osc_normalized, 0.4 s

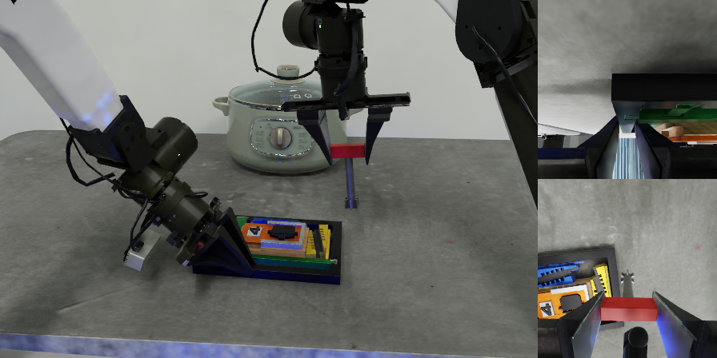R 355 -86 129, 7 -13 -99, -16 -98 11, 46. L 246 42 15, -3 -75 -67, 100 -4 -1, 14. Camera -338 -46 368, 93 9 -37, 10 -99 0

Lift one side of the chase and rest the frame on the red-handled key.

[-0.139, -0.035, -0.079, 0.009, 0.000, 0.361, 0.20, 0.000, 0.000, 0.000, 0.000, 0.000, 0.000, 1.00]
